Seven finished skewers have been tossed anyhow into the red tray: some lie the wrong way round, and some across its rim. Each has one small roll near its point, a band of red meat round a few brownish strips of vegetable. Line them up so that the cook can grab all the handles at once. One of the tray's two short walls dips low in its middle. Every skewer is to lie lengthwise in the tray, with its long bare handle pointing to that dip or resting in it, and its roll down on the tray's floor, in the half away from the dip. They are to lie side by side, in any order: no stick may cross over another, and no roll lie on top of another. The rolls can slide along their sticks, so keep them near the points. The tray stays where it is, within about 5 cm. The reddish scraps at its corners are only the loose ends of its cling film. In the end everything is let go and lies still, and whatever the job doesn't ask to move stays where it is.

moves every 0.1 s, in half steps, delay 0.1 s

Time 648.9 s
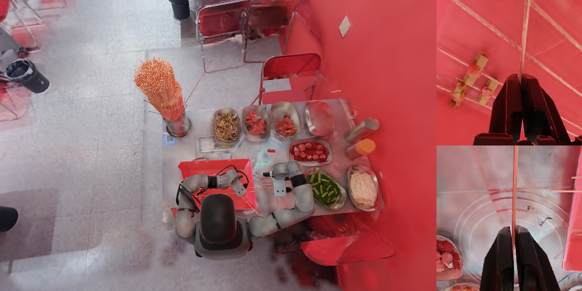C570 R566751299513599493401513499002e576697268 L514781300499600496422496438002e471724290

L510436531513528519506e536434502
L507444540518540527500
L499464552524556531500
L494476559530568530500
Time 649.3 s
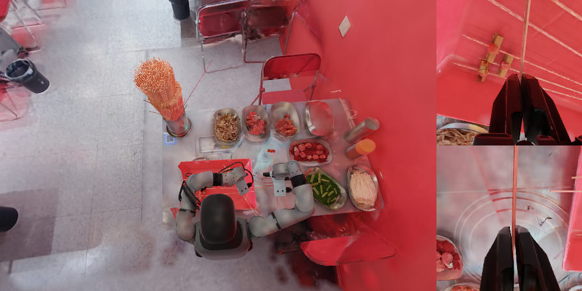C570 R566751299513599493401513499002e576697268 L517770305489599507412493454002e477714290

L488486555532578526500
L485490545529582520500e492464499
L482496527521588515500e472464502
L479504509513590511500
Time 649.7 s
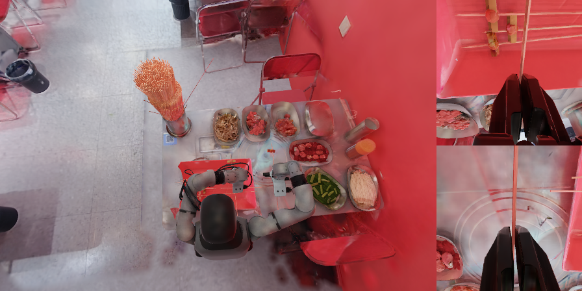C570 R566751299513599493401513499002e576697268 L516767313486594531401486496002e478709290

L475512492505592512500
L473512486503594510500
L472516474499596514500
L468518470497596516500
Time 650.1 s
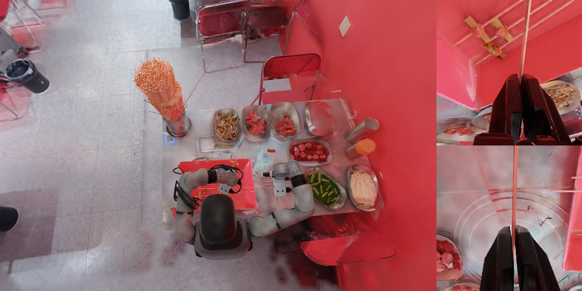C570 R566751299513599493401513499002e576697268 L511768311504593538418482554002e469704290

L468520466495594518500e464498498
L462520466497594520500e464504500
L466524466497588518500
L468526470501582518500
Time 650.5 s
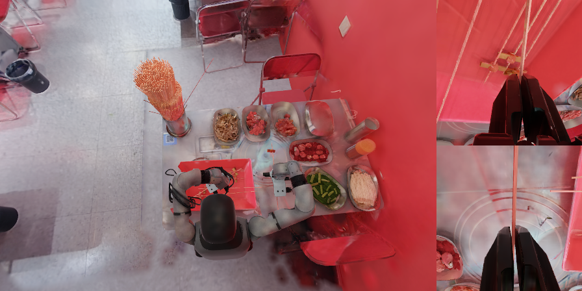C570 R566751299513599493401513499002e576697268 L506772305515595529461479590002e464704290

L474536478503564516500
L481538485503548512500
L484536495503526508500
L488530501502512506500
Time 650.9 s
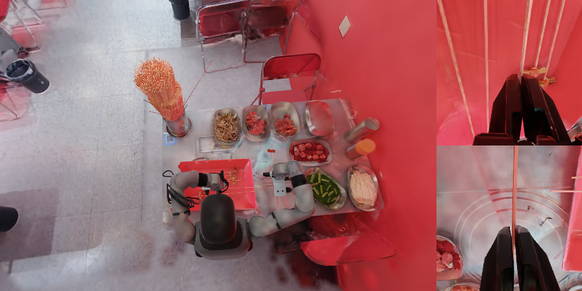C570 R566751299513599493401513499002e576697268 L503777301517596524491478597002e462705290

L494520502
L496510504
L494506504
L494504504
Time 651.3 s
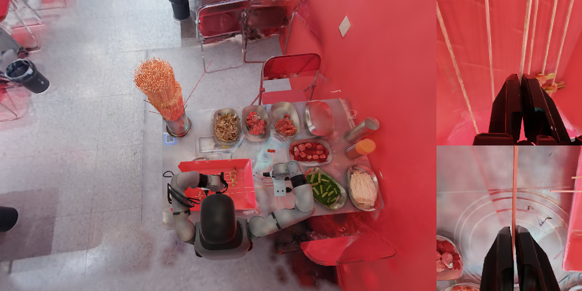C570 R566751299513599493401513499002e576697268 L503779301517596523495478597002e462707291

L494504504
L494504504
L496504504
L496502502
hold
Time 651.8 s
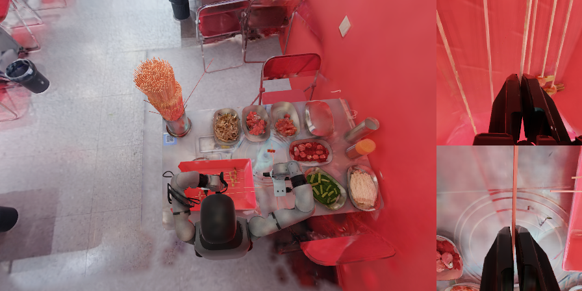C570 R566751299513599493401513499002e576697268 L502780301517596523495477597002e462707291

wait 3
L500506502
L500512502502500498500
L500522504
L500530506504500496500
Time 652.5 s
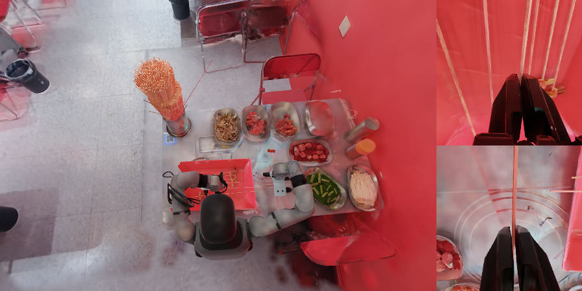C570 R566751299513599493401513499002e576697268 L502781301517596523495477597002e462709291

L501534508
L502534506
L503524508
L500516506
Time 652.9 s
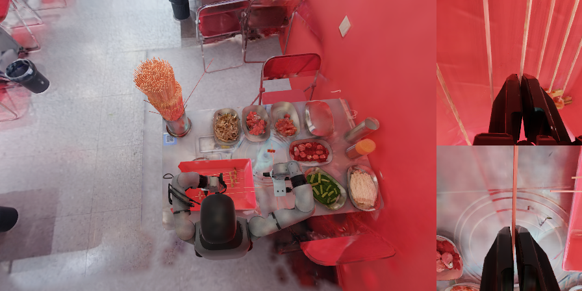C570 R566751299513599493401513499002e576697268 L502788301518595524494476597002e462713291

L500508504
L502504500
L502502500500500500514
L502500500500500500509
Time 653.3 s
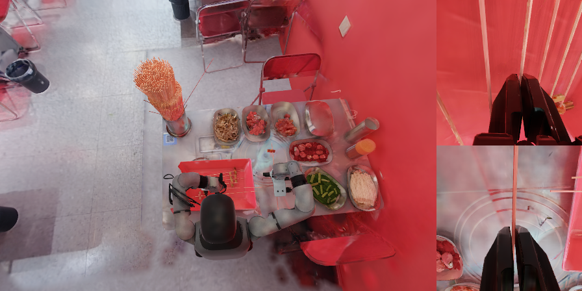C570 R566751299513599493401513499002e576697268 L502789302518595525494476597004e462714291

L502490498
L502482496
L503458490498502502500
L505440482496504502500
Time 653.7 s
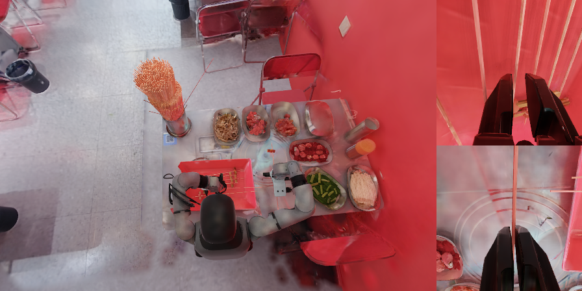C570 R566751299513599493401513499002e576697268 L502787303518595526494474596011e462713291

L512436469490504507500
L519442459485504511500
L525466456483500513507
L525486460483496511507
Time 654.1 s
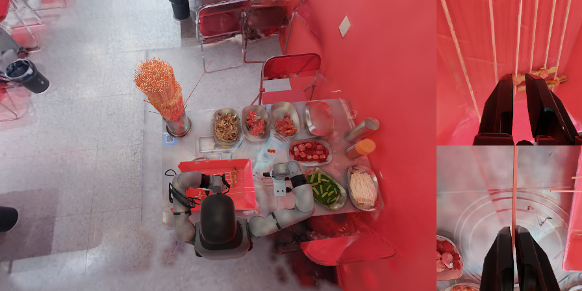C570 R566751299513599493401513499002e576697268 L504777298515596522499478598012e465705290

L517504479488492507500
L512510493492492503500
L506508500496496500500
L502504498
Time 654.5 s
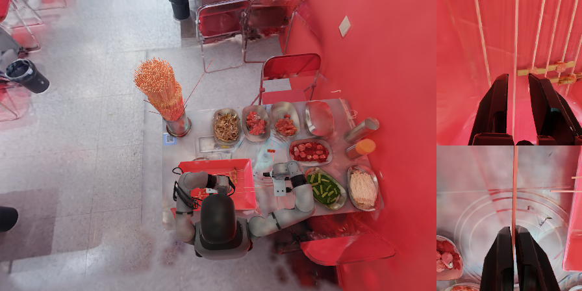C570 R566751299513599493401513499002e576697268 L508777294511598516497485599017e470705290

hold
hold
L498506500498498500495
L498510500498498500495
L498522502
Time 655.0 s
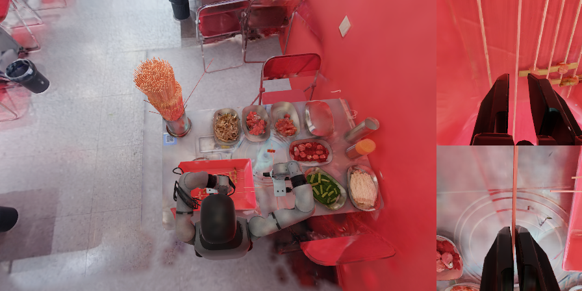C570 R566751299513599493401513499002e576697268 L507778294510598515496486599015e471705290

L498528504
L500532506
L501530508
L501522508
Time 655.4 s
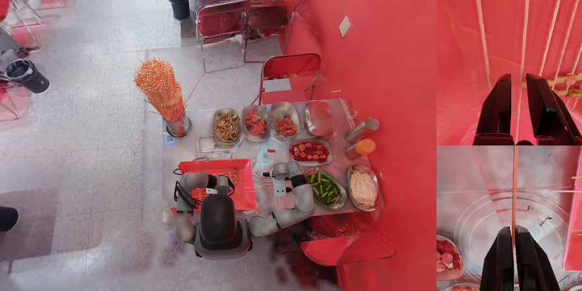C570 R566751299513599493401513499002e576697268 L507783294510599514496486599013e471709291

L500514506
L500508504500500500495
L500506502500500502495
L500502502500500502495
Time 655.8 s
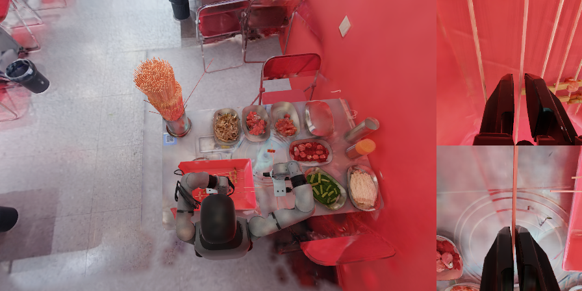C570 R566751299513599493401513499002e576697268 L507785295510599514496486599008e471711291

L500500500500500500495
L500488500
L500478498
L498452498500498500500
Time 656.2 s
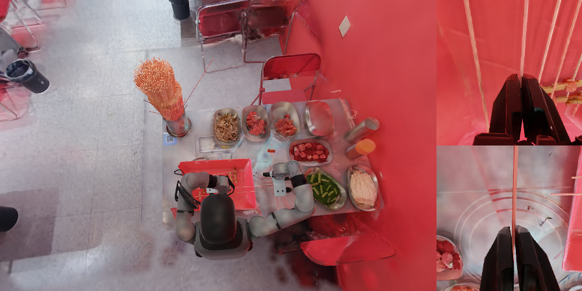C570 R566751299513599493401513499002e576697268 L507784296510598516495485599002e471709291

L496434494498494500500
L488426501498478502506
L482430501496462504500
L474452508494440506500
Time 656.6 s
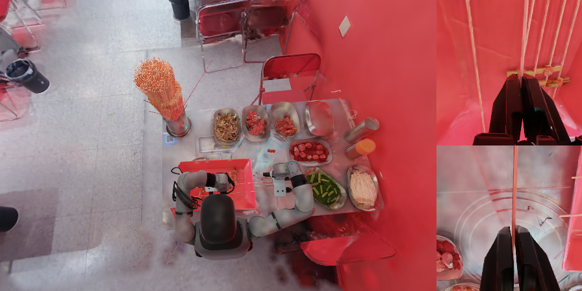C570 R566751299513599493401513499002e576697268 L505772297507598517485484598002e470702290

L473468514492424507500
L467484520493412509500
L467486524492408507500
L467490522492406507500e494498500
